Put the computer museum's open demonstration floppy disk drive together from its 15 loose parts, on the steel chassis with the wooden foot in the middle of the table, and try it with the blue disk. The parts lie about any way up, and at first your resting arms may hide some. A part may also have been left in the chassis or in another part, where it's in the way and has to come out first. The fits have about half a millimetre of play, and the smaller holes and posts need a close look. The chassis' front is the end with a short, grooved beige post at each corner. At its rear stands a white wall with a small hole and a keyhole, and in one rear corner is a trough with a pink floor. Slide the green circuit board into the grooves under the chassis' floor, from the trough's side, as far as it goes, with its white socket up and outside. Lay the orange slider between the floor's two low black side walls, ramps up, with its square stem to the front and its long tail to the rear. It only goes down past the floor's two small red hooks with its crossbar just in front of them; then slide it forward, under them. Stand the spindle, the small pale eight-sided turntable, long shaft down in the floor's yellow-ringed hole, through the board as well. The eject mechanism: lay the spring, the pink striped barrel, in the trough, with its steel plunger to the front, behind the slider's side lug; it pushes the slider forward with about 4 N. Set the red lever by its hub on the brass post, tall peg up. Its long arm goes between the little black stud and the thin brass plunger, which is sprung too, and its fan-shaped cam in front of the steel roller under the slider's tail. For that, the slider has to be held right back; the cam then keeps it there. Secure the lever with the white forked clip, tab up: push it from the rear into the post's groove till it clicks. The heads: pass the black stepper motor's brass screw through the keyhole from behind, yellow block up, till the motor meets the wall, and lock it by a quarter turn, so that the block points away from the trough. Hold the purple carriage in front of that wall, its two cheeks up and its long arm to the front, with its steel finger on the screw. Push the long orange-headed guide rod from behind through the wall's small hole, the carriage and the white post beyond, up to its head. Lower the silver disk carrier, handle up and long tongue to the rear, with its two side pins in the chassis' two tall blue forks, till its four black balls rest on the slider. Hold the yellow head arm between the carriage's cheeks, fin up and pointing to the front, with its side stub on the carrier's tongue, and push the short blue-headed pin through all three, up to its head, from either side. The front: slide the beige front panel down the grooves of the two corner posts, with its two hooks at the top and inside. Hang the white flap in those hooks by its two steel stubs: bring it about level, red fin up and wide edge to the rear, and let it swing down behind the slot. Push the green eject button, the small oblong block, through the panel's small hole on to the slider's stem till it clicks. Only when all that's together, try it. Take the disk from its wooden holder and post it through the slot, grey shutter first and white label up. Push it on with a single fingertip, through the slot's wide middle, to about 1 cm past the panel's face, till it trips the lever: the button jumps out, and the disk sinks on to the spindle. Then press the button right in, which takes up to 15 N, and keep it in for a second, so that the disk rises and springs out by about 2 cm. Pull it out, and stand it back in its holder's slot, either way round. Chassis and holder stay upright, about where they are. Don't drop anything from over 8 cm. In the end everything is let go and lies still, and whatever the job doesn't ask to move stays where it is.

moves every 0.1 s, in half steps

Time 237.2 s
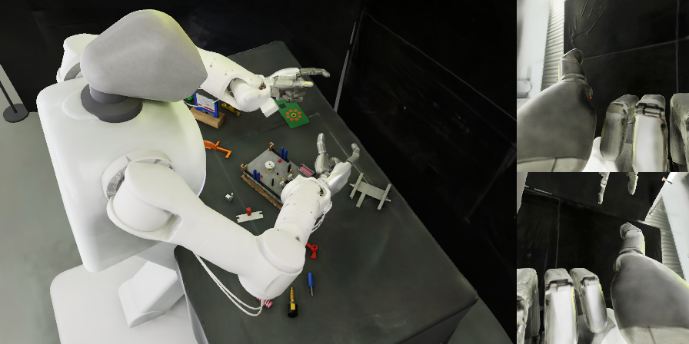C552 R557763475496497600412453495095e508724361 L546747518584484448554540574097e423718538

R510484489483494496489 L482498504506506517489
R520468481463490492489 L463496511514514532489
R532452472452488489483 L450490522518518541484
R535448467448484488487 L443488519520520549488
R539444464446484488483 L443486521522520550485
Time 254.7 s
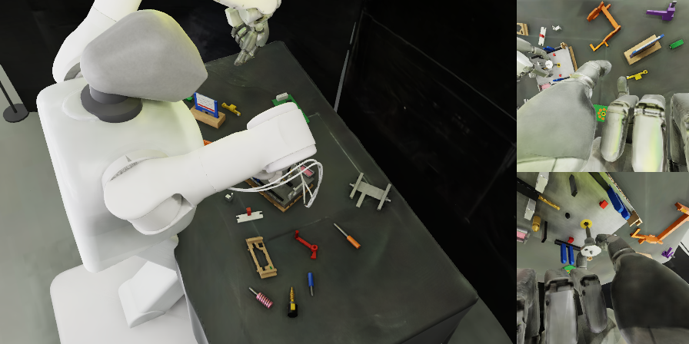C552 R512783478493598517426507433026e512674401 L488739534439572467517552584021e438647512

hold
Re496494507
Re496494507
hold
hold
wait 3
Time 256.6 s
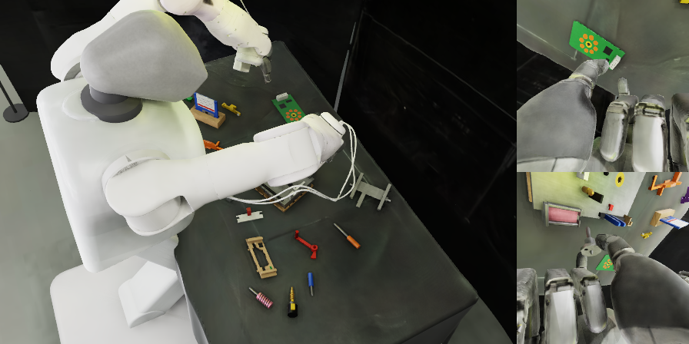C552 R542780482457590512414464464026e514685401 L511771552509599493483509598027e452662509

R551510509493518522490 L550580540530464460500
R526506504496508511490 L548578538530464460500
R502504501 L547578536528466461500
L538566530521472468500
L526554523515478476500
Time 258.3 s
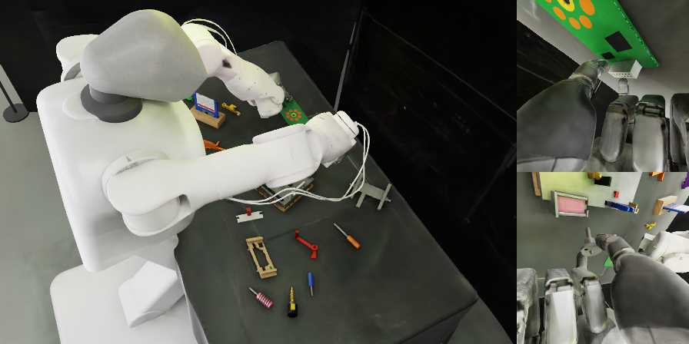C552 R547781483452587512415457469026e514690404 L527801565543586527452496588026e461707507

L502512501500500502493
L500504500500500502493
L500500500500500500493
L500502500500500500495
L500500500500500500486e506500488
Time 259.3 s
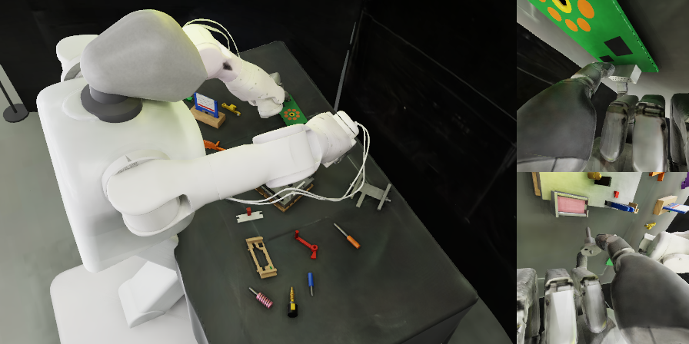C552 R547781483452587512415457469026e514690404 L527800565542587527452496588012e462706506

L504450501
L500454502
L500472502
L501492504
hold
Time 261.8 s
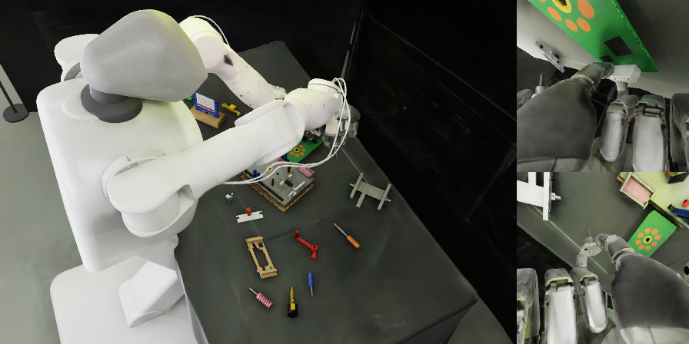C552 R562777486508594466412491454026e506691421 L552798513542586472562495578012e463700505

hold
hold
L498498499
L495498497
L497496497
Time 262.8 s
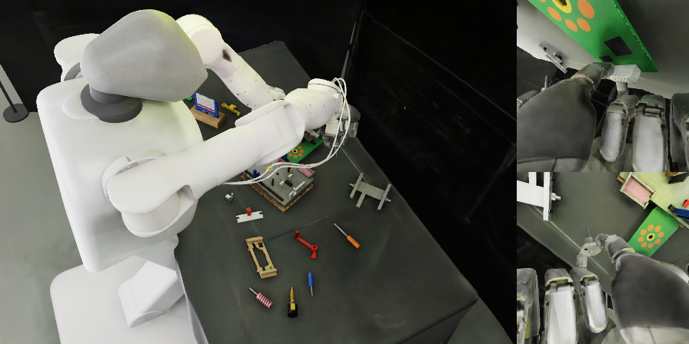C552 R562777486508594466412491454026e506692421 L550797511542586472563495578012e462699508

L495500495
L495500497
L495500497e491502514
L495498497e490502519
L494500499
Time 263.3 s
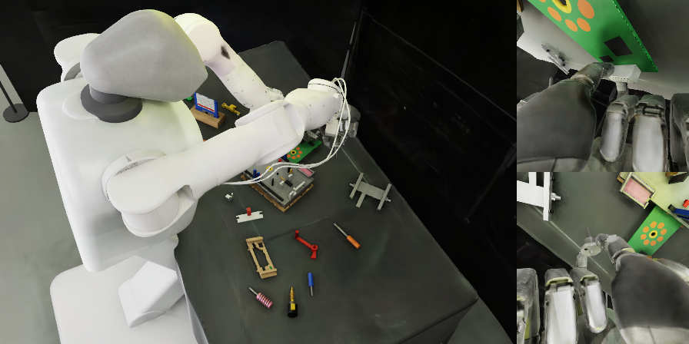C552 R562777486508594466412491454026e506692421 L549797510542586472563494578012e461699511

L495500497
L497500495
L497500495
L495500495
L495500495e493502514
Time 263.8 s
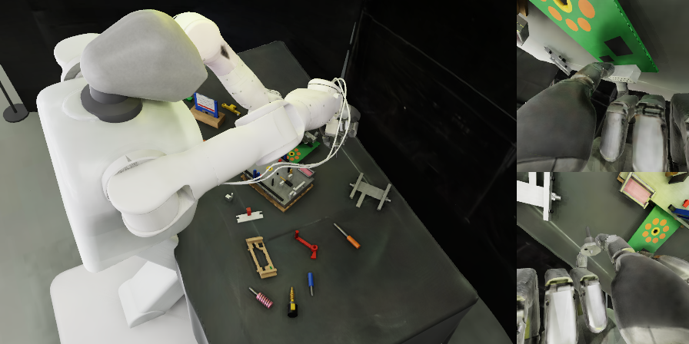C552 R562777486508594466412491454026e506692421 L547797508542586472563494578012e460698511

L495500495e491504516
L496500499
L495500497
L495500495
L495500497
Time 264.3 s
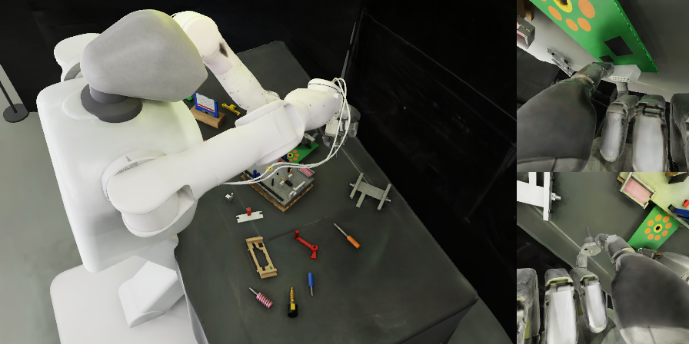C552 R562777486508594466412491454026e506692421 L546798507542586472562495578012e459698513

L495500497
L495498497
L495498497e491504514
L495500497e491506514
L495502497
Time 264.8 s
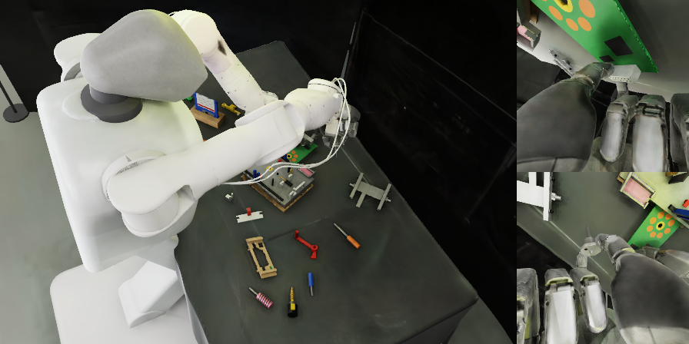C552 R562777486508594466412491454026e506692421 L545797506542586472562494578012e458698515

L495500495
L495500495
L495500497
L495500497
L495500497
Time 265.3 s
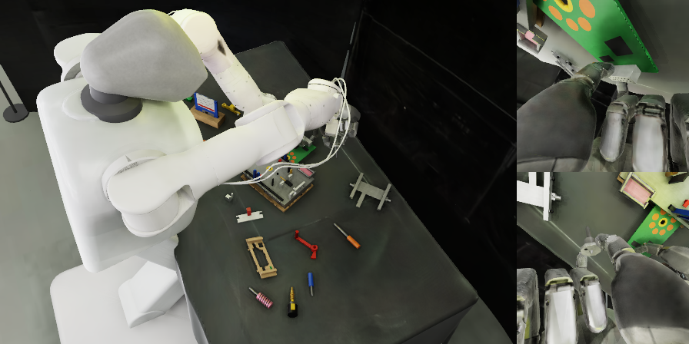C552 R562777486508594466412491454026e506692421 L544797505542586472562495578012e458698515

L495500497e493504512
L495500497e491504512
L493502497
L500500500
L500500500
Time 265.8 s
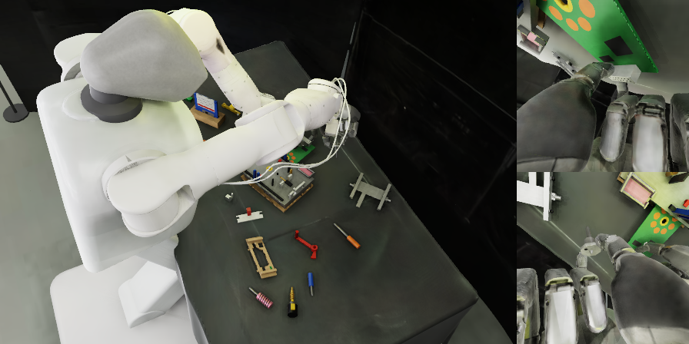C552 R562777486508594466412491454026e506692421 L543797505542586472562494578012e457698516

hold
hold
L500504500
L500506500497498503491
L498504500
hold
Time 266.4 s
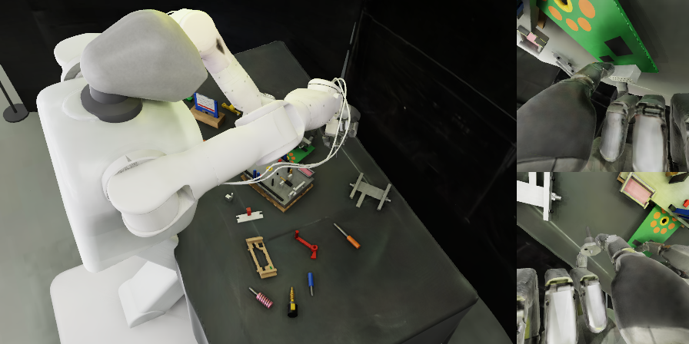C552 R562777486508594466412491454026e506692421 L543798504542586471562496579012e457698516

L498500499
L495500497
L495500497
L495500497
L495500497
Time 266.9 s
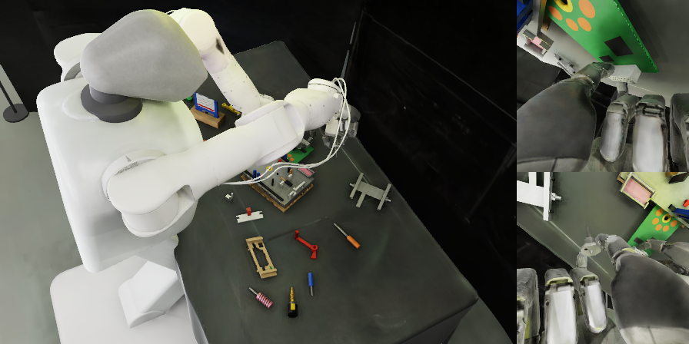C552 R562777486508594466412491454026e506692421 L542798503542586471562496579012e457698517

L498500499
L497500497e492506510
L495500497e493506512
L493500497
L495500495
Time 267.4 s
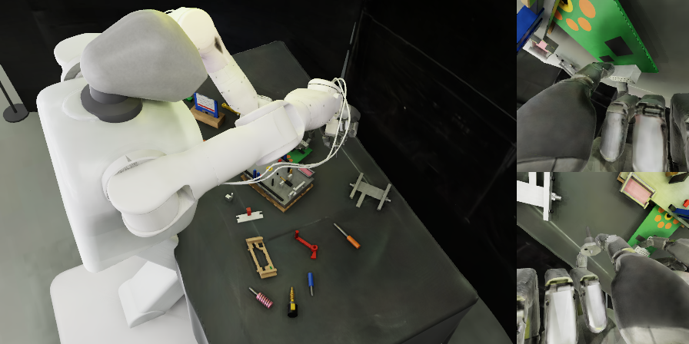C552 R562777486508594466412491454026e506692421 L541798502542586471562496579012e456698518

L495500497
L496500499
hold
hold
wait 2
L500500500502500500519
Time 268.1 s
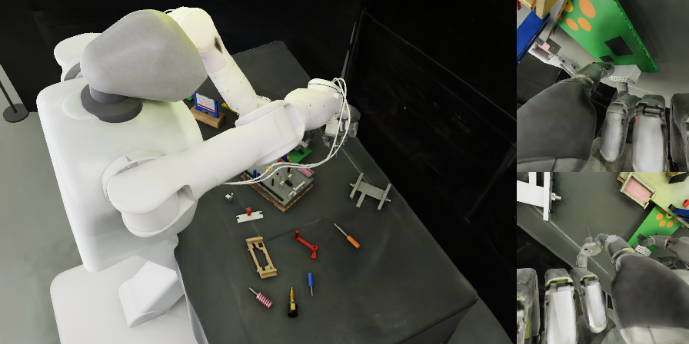C552 R562777486508594466412491454026e506692421 L540798502542586472562496579012e456698518

L500500500502500500519
L500500500500500500512
hold
hold
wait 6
L495480503
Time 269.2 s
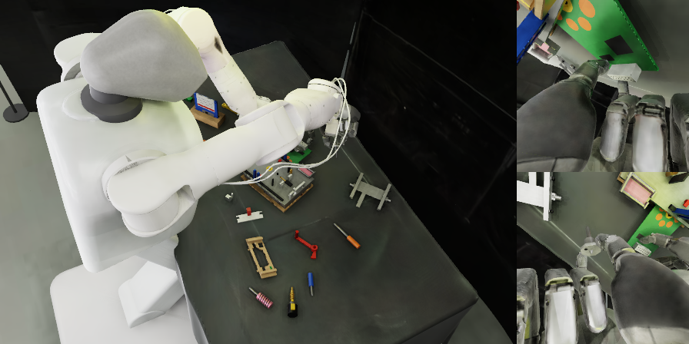C552 R562777486508594466412491454026e506692421 L540798502542586472562496579025e456698518

L487460507
L493468512485496508500
L496482511473494515500
L501494512464492521500
L504504509457492526500
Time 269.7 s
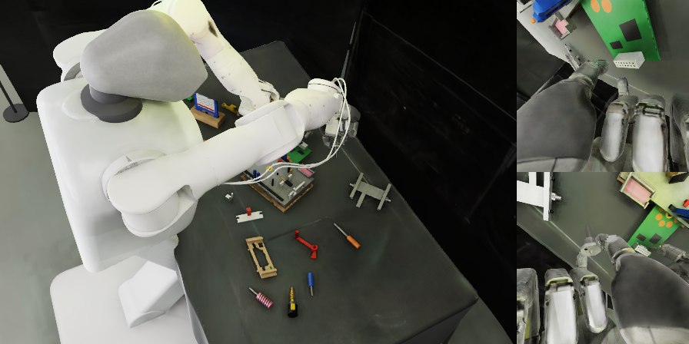C552 R562777486508594466412491454026e506692421 L538792504534584457558517580025e451693524

L504508507455492527496
L504508509453490527500
L504508509453490527500
L504510507455492527500
L503510505456492525500
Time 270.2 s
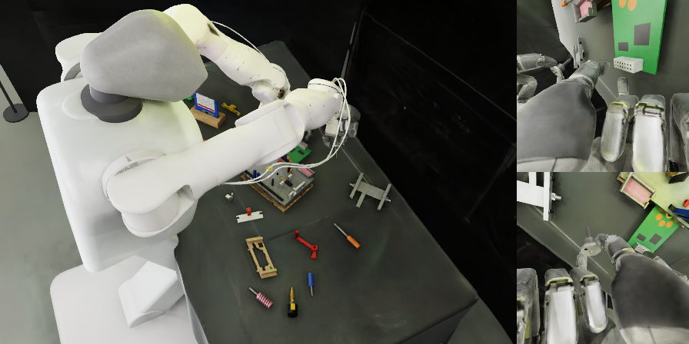C552 R562777486508594466412491454026e506692421 L540794506518561423539568562024e450703525

L501510504458492524500
L495508497472494519500
L491506490482498512500
L495502495491498504500
L498504499
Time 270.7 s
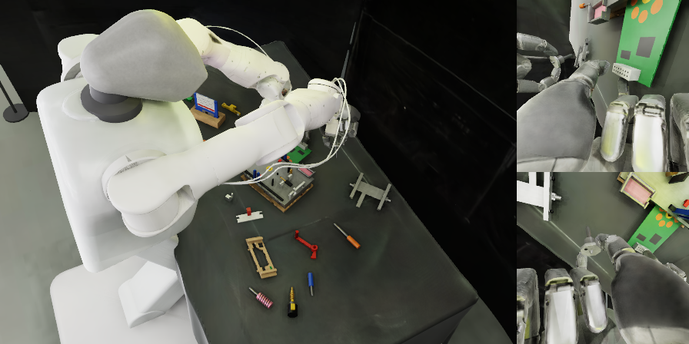C552 R562777486508594466412491454026e506692421 L539795505515546413528583549024e451711521

hold
hold
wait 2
L495498495
L489496488
L492498494
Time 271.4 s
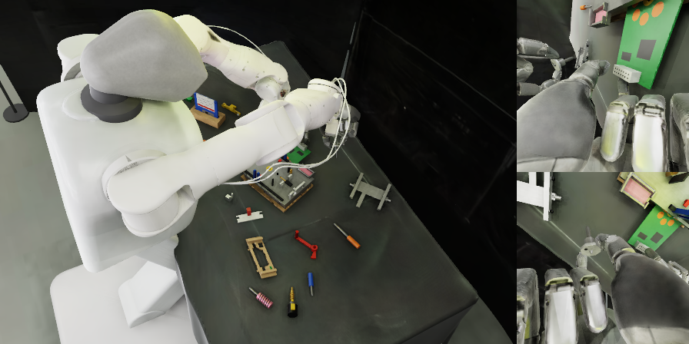C552 R562777486508594466412491454026e506692421 L538795504516546413528583548024e450709523

L490500494
L488500491
L490500494
L490500494
L488502491
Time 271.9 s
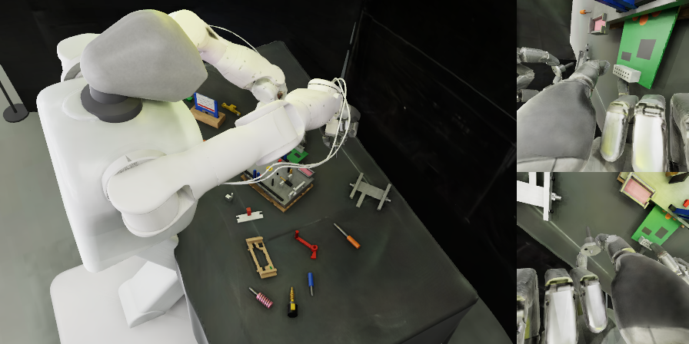C552 R562777486508594466412491454026e506692421 L536795501516546413528583548024e448707525

L492502494
L492500492
L487500489
L490500494
L493500496
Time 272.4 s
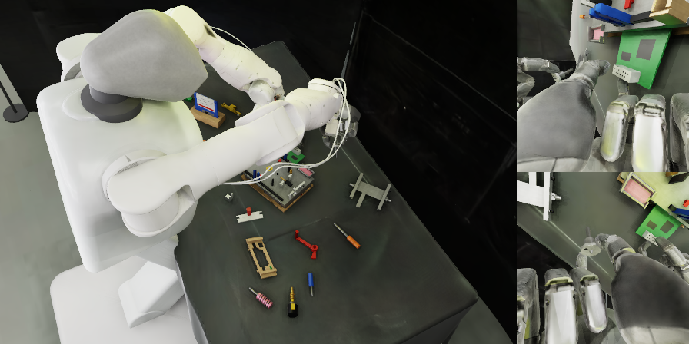C552 R562777486508594466412491454026e506692421 L533795499515546412528583548024e447705527

L489500490
L490500494
L490500494
L489500490
L492500494
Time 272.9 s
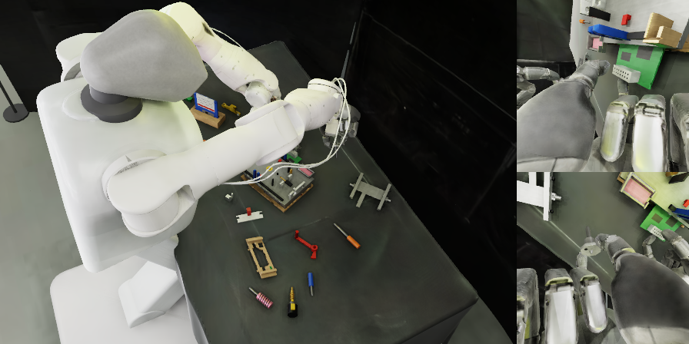C552 R562777486508594466412491454026e506692421 L530795496515546412528583548024e446704529

L492500494
L488500491
L490500494
L492500494
L489500490
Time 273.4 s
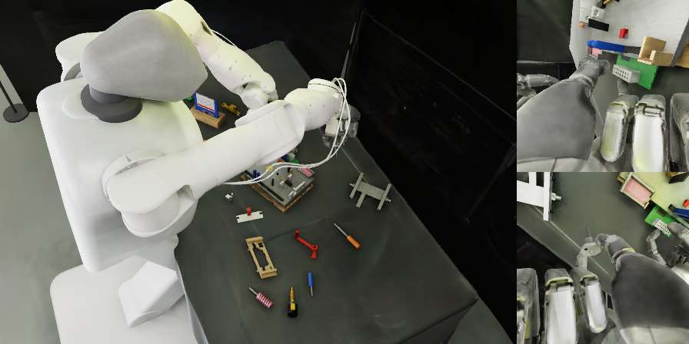C552 R562777486508594466412491454026e506692421 L528795494516546413528583549024e445703530

L492500494
L495502497
L497502497
L500502502
L506502507
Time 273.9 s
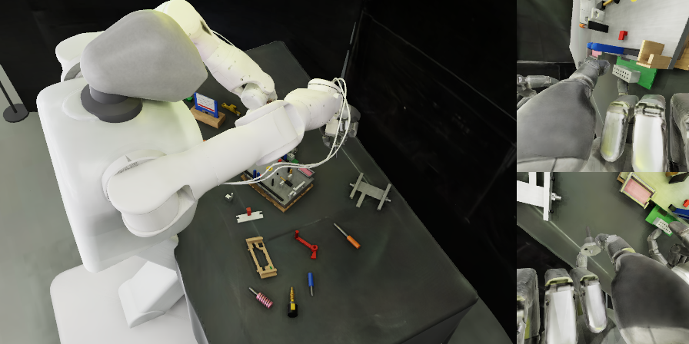C552 R562777486508594466412491454026e506692421 L528794494516546413528583549024e444702530

L509502510
L511500512
L508500508
hold
hold
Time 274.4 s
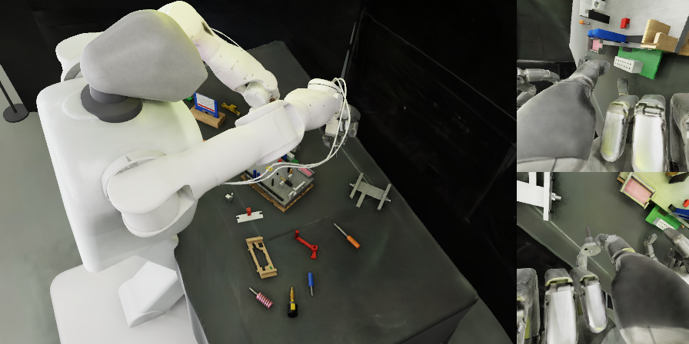C552 R562777486508594466412491454026e506692421 L530795496516546413528583549024e445703529

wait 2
L484482500
L469464499
L464452506503504497500
L463446507505508497500
L452428507508512492509
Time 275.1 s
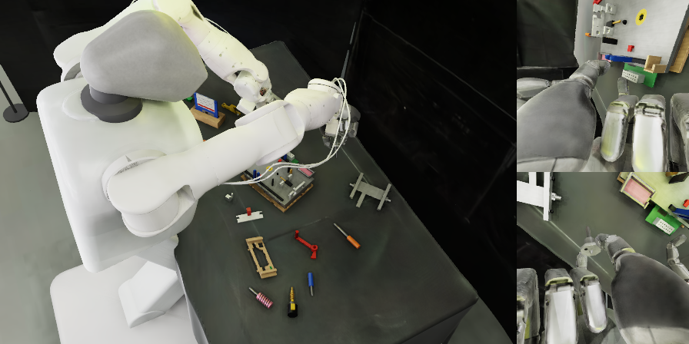C552 R562777486508594466412491454026e506692421 L520783495512548413532581549025e437693536

L440416508511516487509
L430438510517528477500
L422464508524542472500
L423482506526544471500
L429494504524544470500
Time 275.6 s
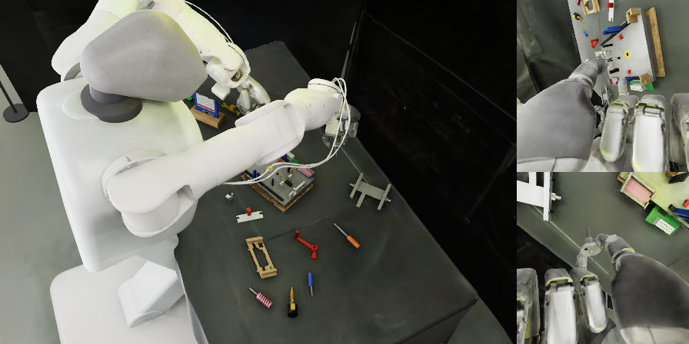C552 R562777486508594466412491454026e506692421 L500772496496564423565560546029e420679543

L429498504524546470500
L428498507526546469500
L430498506526544469500
L429498504526544469500
L429498502526546469500
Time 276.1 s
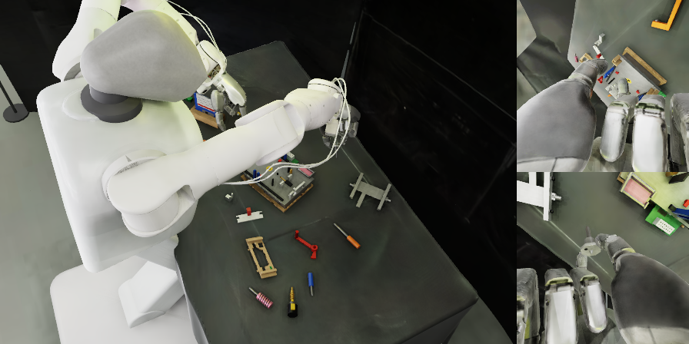C552 R562777486508594466412491454026e506692421 L481772497487582444592531524029e408675544

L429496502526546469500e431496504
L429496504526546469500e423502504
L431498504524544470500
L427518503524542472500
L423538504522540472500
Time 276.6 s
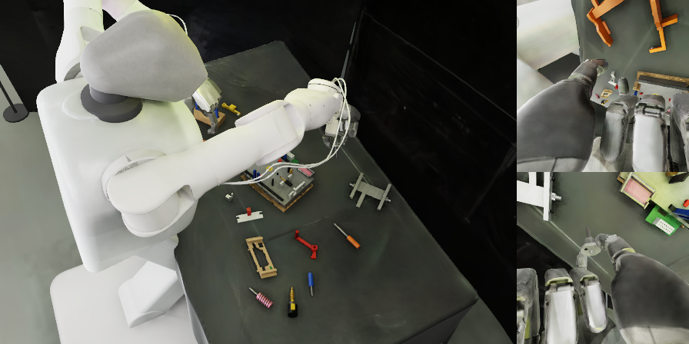C552 R562777486508594466412491454026e506692421 L460774498493596471599502484029e390674545

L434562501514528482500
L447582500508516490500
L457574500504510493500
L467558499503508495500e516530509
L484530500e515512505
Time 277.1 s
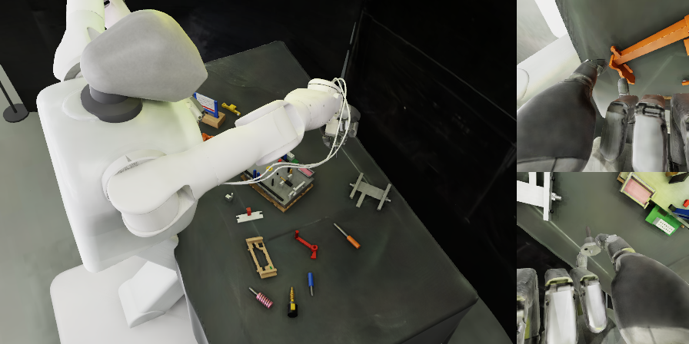C552 R562777486508594466412491454026e506692421 L446792499501598481594493467029e389683546

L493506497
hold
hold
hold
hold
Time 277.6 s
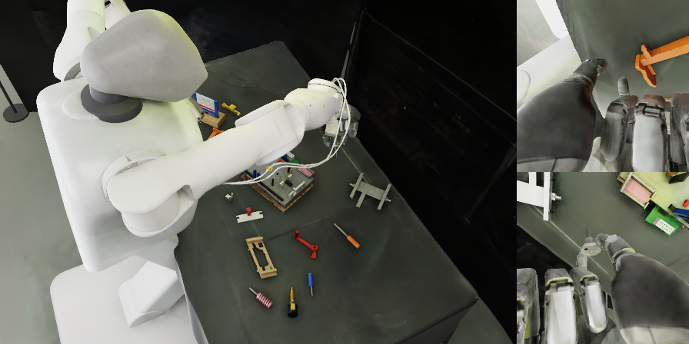C552 R562777486508594466412491454026e506692421 L446793498500598481594493467029e390683547

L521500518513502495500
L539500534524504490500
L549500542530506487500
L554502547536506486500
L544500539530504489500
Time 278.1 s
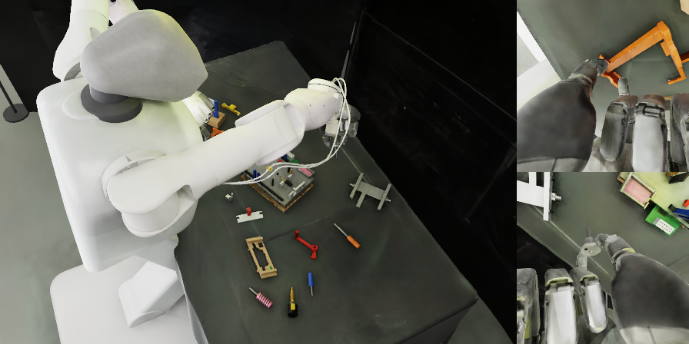C552 R562777486508594466412491454026e506692421 L456793507510599504592492462029e395681547

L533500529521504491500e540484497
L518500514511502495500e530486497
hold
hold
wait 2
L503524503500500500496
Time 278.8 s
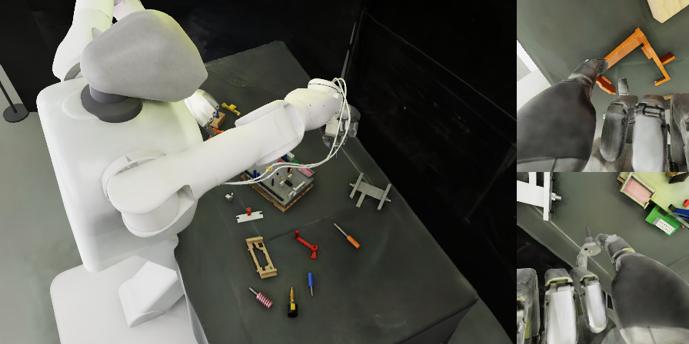C552 R562777486508594466412491454026e506692421 L461794511514598513591492460029e401679546

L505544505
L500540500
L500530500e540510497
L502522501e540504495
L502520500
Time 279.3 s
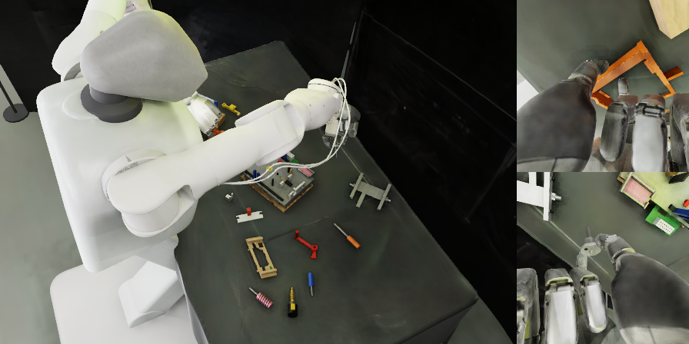C552 R562777486508594466412491454026e506692421 L461802512514598513591492460028e410684546

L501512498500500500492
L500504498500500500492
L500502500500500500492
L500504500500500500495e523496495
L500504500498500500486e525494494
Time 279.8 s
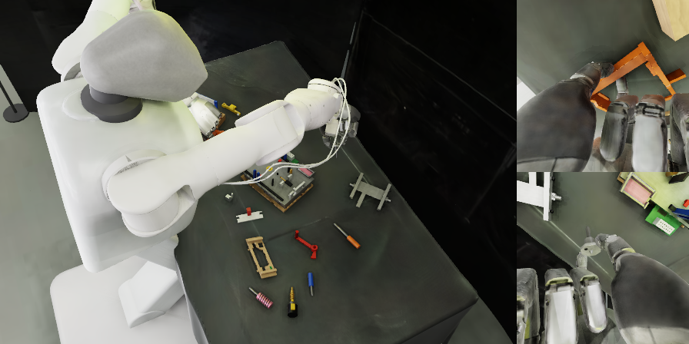C552 R562777486508594466412491454026e506692421 L462804512514598513591492460013e413684546

L500502500500500500488
L498500500500500500490
L498500500500500500490
L498480500500500500490
L500460500
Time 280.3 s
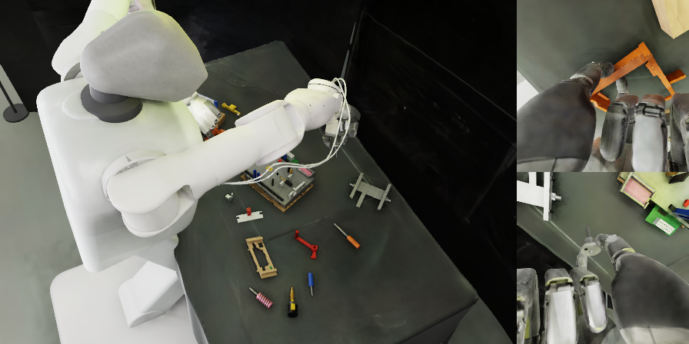C552 R562777486508594466412491454026e506692421 L461801512514598513591492459013e412682545

L502454501
L502454500e490456492
L502474500e503472493
L502492501
hold
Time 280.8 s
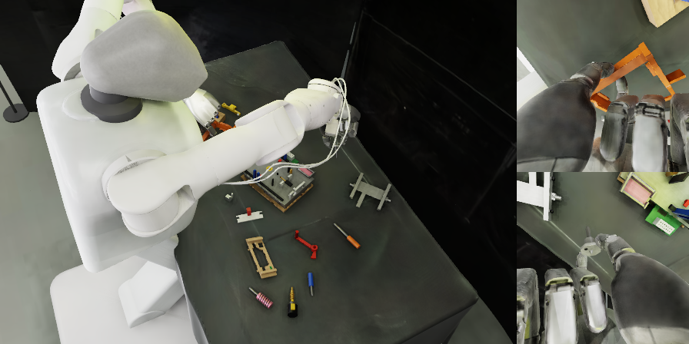C552 R562777486508594466412491454026e506692421 L461794512514598513591492460013e410674544

hold
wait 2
L514476491
L526450482500502500490
L543438474500508500490
L555434465500510500490
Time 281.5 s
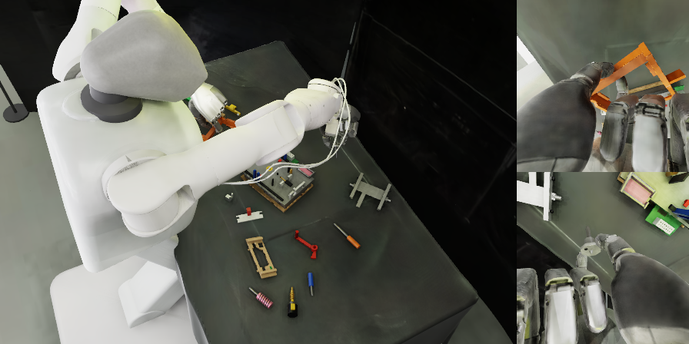C552 R562777486508594466412491454026e506692421 L469783507514598511590492457013e412669542

L568454455502514500490
L577476449502518500490
L578486445500518500490
L579488445500518500490
L579490445502520501490
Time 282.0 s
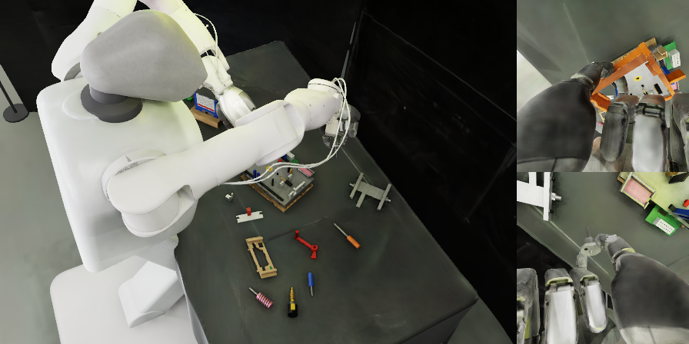C552 R562777486508594466412491454026e506692421 L488777495517598510583491444013e426666536

L579490445502520500490
L574506446500516500490
L570520449500514500490
L553528461500510500490
L534532471
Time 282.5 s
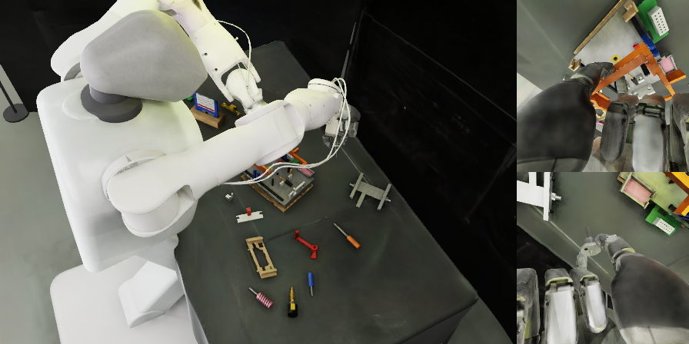C552 R562777486508594466412491454026e506692421 L508780481518598508574492433013e444672527

L517518486
L503504495
hold
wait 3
L500512502
L500526502
